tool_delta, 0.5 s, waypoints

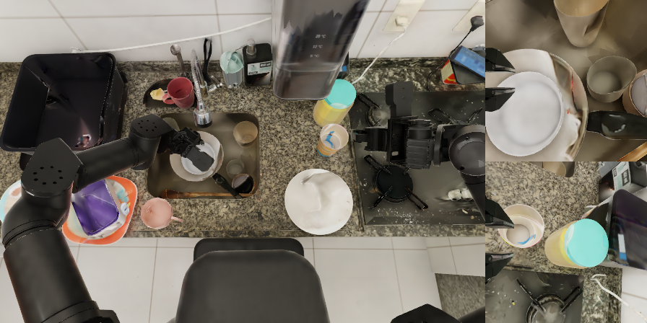R 307 733 331, -19 85 50, 98 13 15, 29. L -179 944 389, 24 93 29, -60 37 -71, 18. Camera 1048, -2 94 33, 100 2 0

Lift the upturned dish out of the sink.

R500500500500500500501 L511486537503501508499
